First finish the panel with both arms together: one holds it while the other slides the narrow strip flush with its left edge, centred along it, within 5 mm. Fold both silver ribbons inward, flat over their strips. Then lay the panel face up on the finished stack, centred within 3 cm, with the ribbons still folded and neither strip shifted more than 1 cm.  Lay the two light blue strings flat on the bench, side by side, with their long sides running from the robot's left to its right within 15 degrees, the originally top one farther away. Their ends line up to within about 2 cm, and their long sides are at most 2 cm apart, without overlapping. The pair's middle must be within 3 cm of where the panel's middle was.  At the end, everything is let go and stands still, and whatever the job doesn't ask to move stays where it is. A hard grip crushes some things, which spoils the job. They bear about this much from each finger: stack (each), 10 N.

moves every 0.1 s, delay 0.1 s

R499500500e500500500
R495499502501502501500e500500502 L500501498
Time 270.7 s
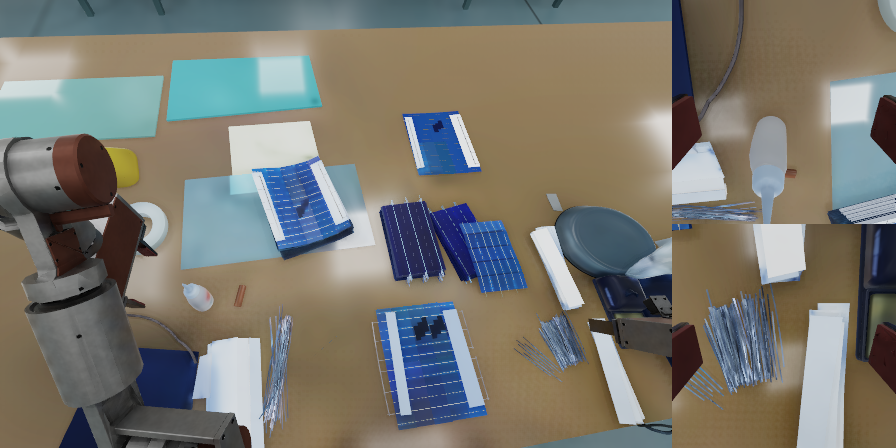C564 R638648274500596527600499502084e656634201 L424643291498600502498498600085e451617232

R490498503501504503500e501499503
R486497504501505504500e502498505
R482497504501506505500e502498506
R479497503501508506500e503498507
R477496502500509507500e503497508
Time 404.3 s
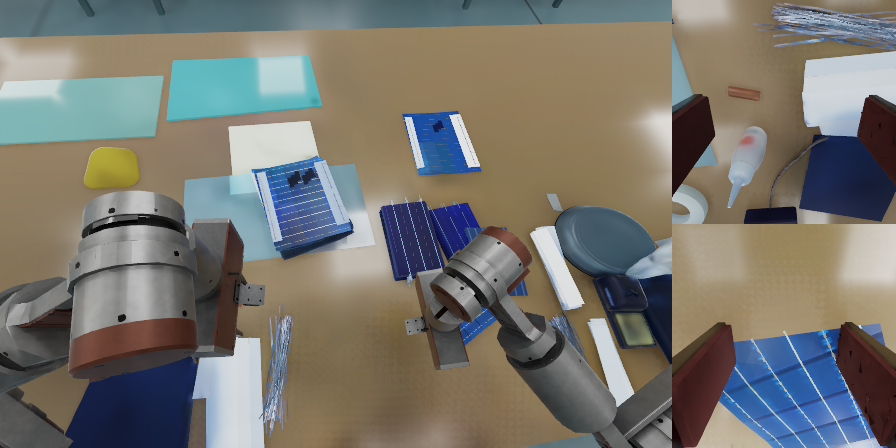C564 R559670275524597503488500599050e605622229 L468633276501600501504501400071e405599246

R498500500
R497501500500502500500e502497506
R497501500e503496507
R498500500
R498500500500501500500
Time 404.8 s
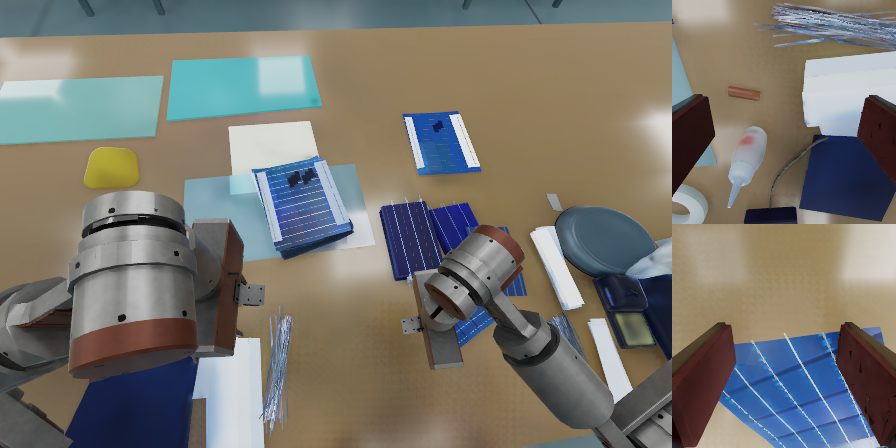C564 R558670275524597502491500600050e604621230 L468633276501600501504501400071e405599246

R498501500500502500500
R497501501
R497500501500502500500
Re503497506
Re505497506
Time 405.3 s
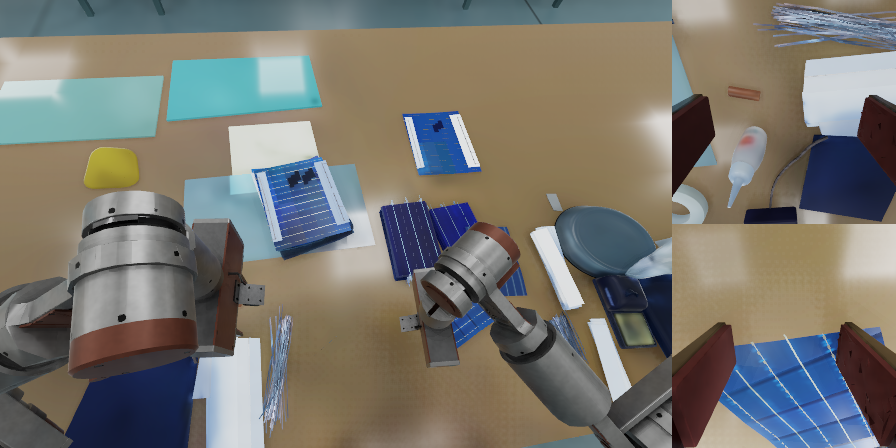C564 R557670275524597501494500600050e603620231 L468633276501600501504501400071e405599246

hold
R500501500
R500502500
R500500500
R500500500
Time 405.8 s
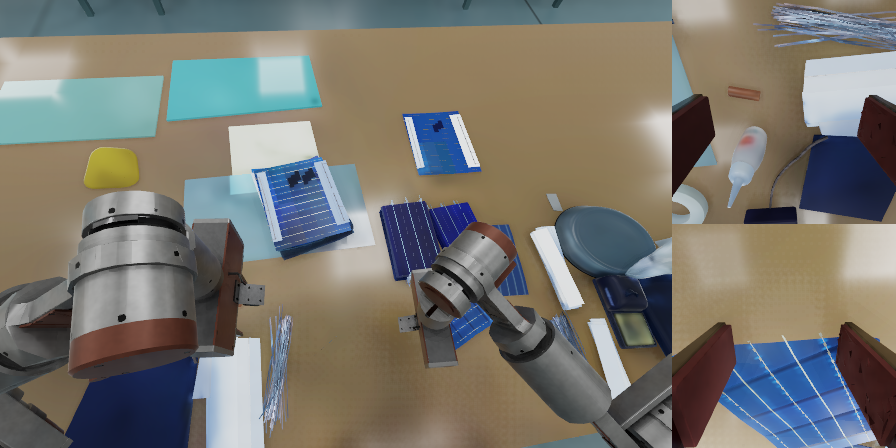C564 R556670275524597502494500600050e604620232 L468633276501600501504501400071e405599246

hold
hold
hold
hold
hold
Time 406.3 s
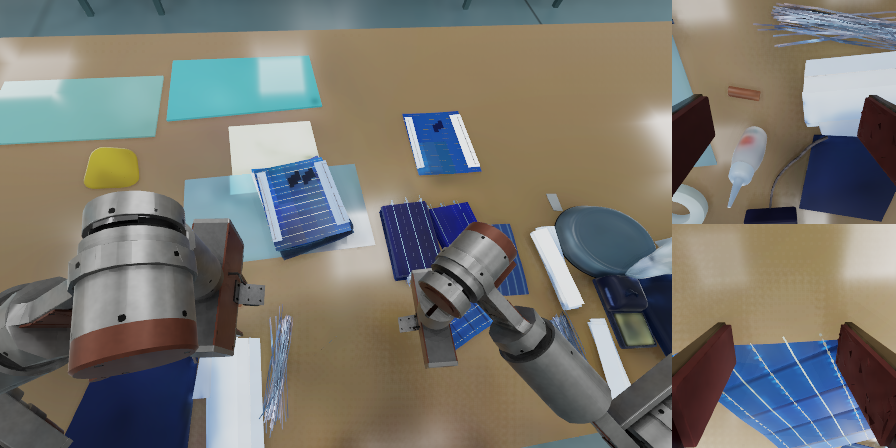C564 R556670275524597502494500600050e604619232 L468633276501600501504501400071e405599246

hold
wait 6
R496500500500503501500
R491501501500506502500
R489501501500507503500
R489500501500507503500
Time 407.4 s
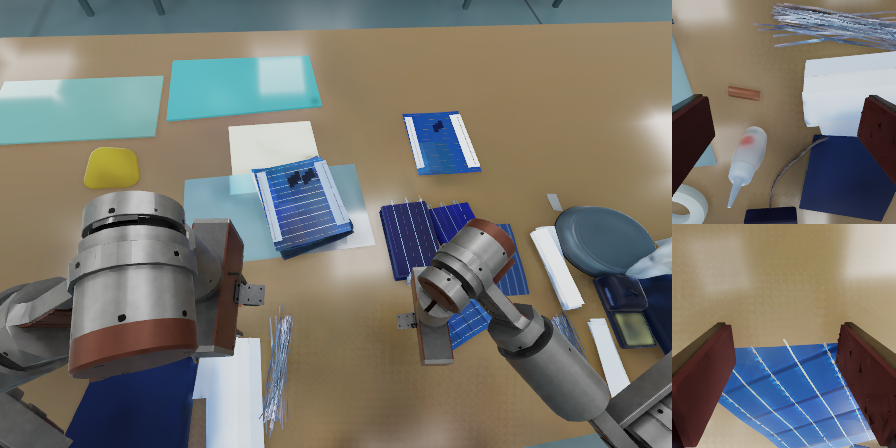C564 R555671276522598500500500600050e603619232 L468633276501600501504501400071e405599246

R489500500500507502500
R489500500500507503500e498496504
R489500501500506503500e500496506
R489500502501505502500
R489500502501505502500
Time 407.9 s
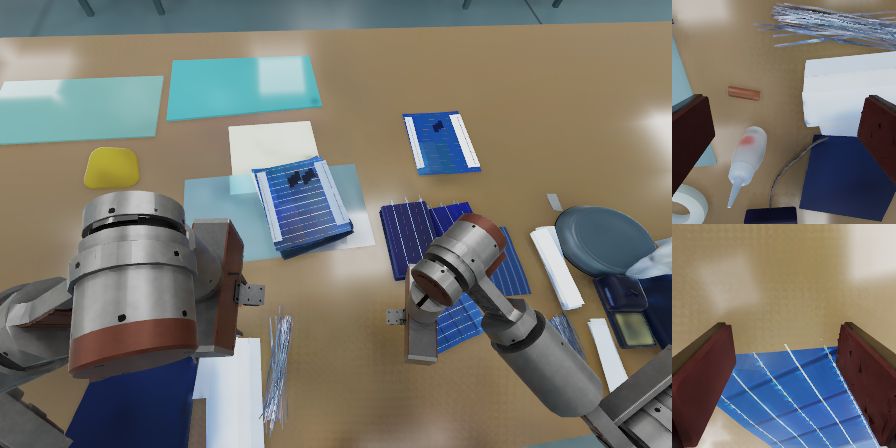C564 R549671276517599498513500599050e600618233 L468633276501600501504501400071e405599246

R489500501500505503500
R493500500500503502500
R494500500500502501500
R493501501500503502500e502497506
R493501501501503502500e504497507
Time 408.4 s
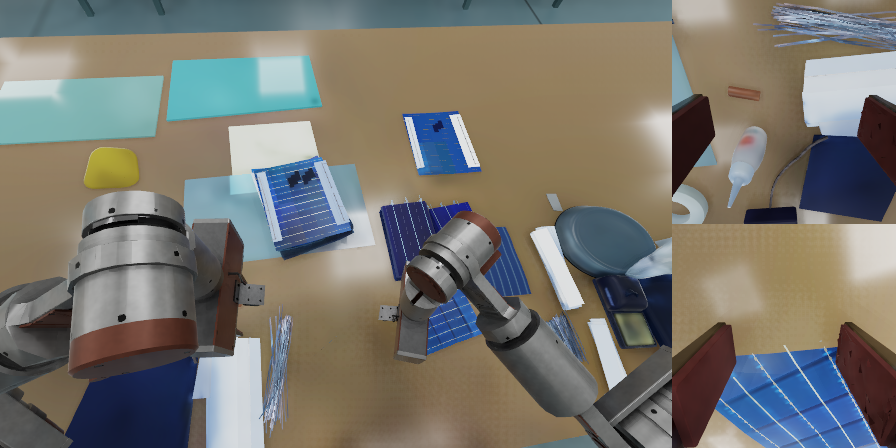C564 R544671276513599497520500598050e598617233 L468633276501600501504501400071e405599246

R494500502501502501500
R494500501500502501500
R494500501500503501500
R495500501
R495500501501501501500
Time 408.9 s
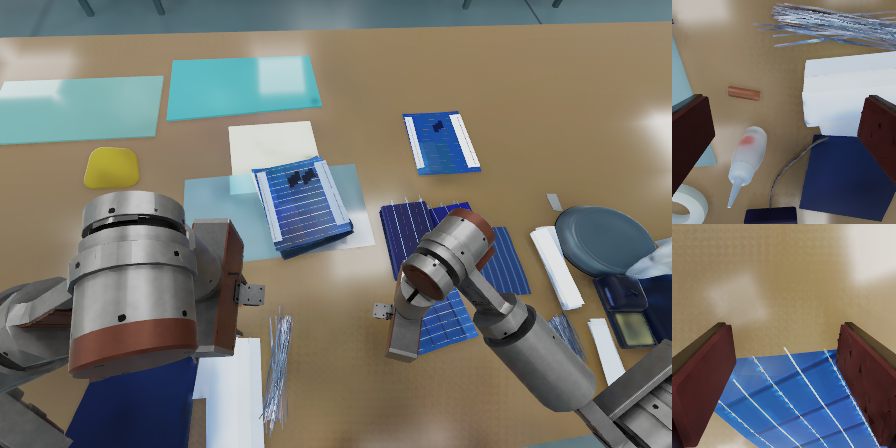C564 R542671276511599497525500597050e598615234 L468633276501600501504501400071e405599246

R496500501501502502500e505498506
R496500500e506497507
R498500501
R498500501500501501500
R497500501
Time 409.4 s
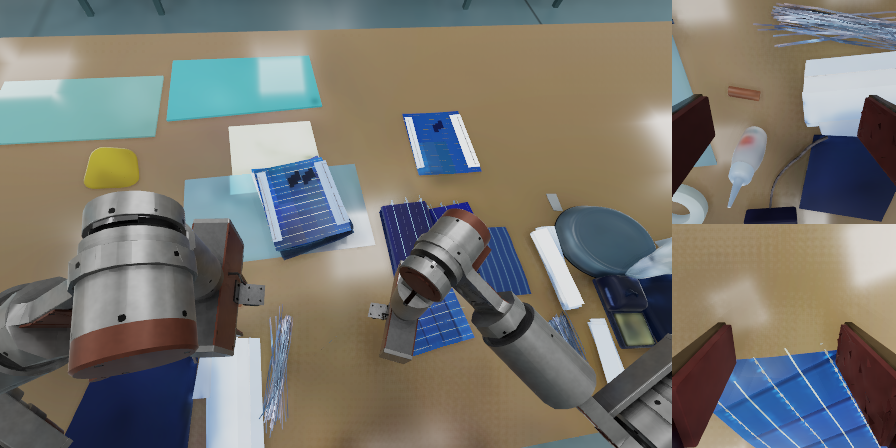C564 R539671276509600498527500596050e599615236 L468633276501600501504501400071e405599246

R498500501
R498500500500501500500
R497500500
R497500501500501501500e504497505
R497500501e505498506
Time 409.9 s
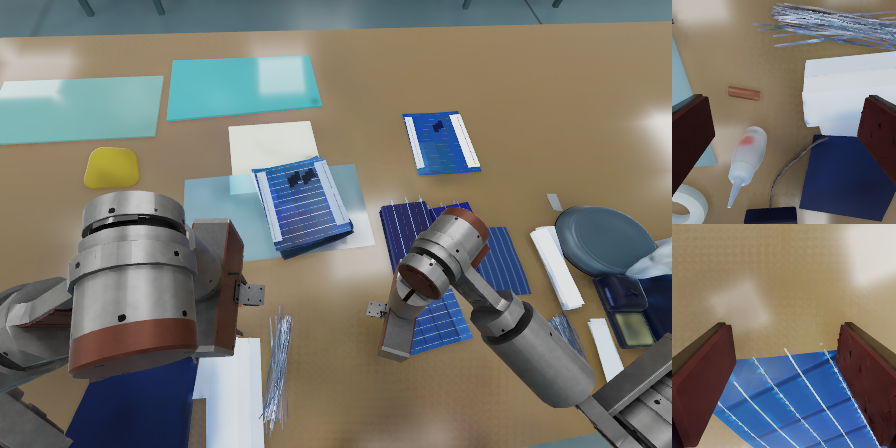C564 R538671277508600497529500596050e598614236 L468633276501600501504501400071e405599246

R498501501501501500500
R498500501
R498500500500501501500
R498500500
R498500501
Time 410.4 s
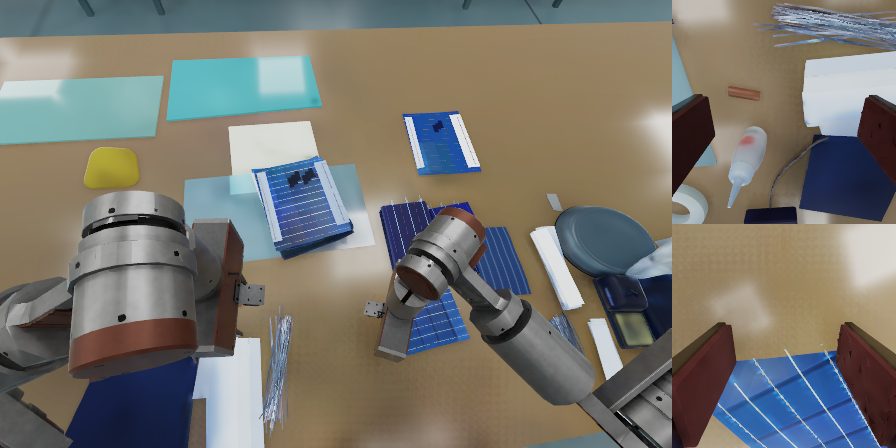C564 R537671277507600498530500595050e599614237 L468633276501600501504501400071e405599246

hold
Re503499503
Re504499503
hold
hold
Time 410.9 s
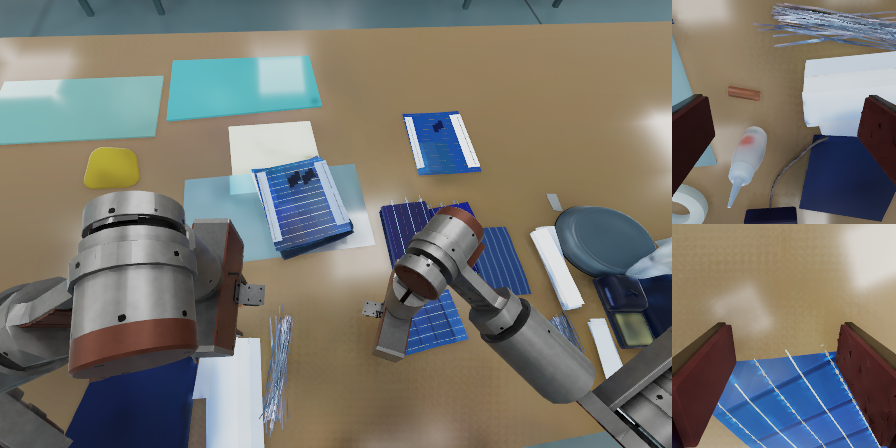C564 R536671277507600498530500595050e599613238 L468633276501600501504501400071e405599246

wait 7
R500493500
R500486500
R500490500
R500497500
hold
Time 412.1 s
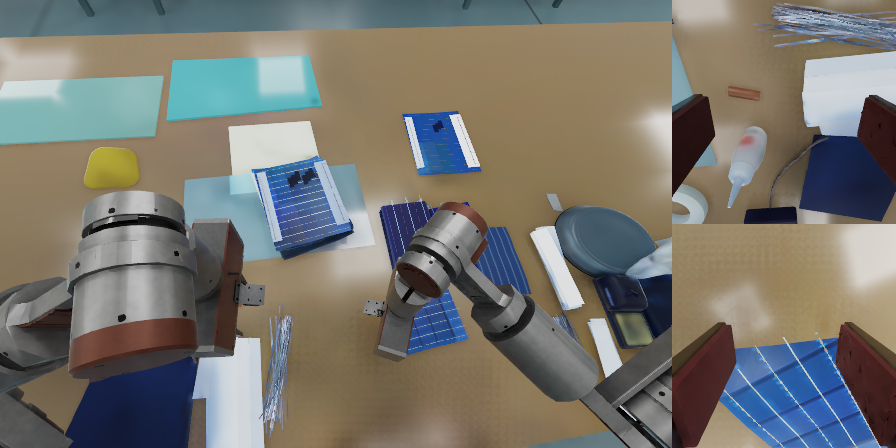C564 R536668277507600498530500595050e599612239 L468633276501600501504501400071e405599246

hold
R502500500500497500500e502500501
R505499500500488499500e506500503
R510498500500478498500e510500505
R514497499500473497500e513501505
R515498498500473497500e515501505
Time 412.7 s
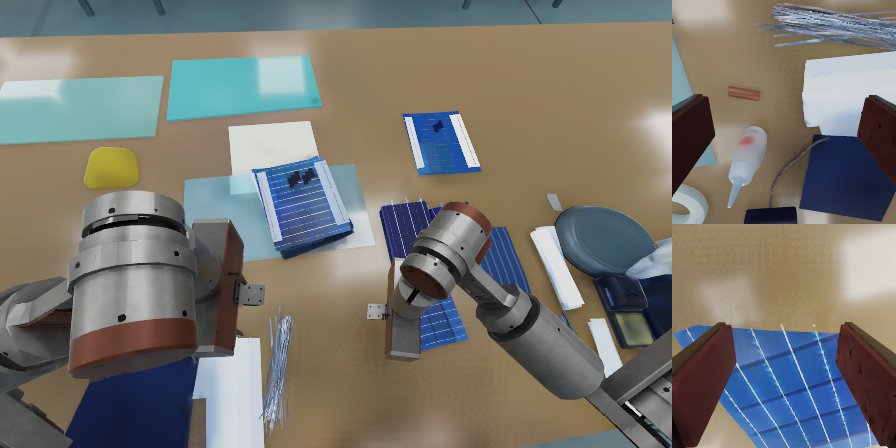C564 R540667277509600500502500600050e602612240 L468633276501600501504501400071e405599246

R513499498500477497500e514501505
R509500499500485498500e509500503
R504500500500494499500e504500501
hold
hold
